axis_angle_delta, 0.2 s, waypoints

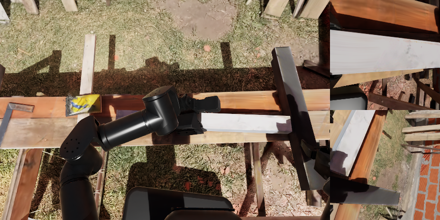R 358 -433 193, 75 30 -59, 37 -93 -1, 105. L 444 -95 53, -4 -55 -83, -100 6 0, 63. Camera 159 60 1014, 33 -1 -94, -2 -100 0

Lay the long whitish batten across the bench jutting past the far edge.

left position: 0.1 0.0 0.2; rotation: -0.78 -0.62 -0.10 0.3; gripper: 2.2
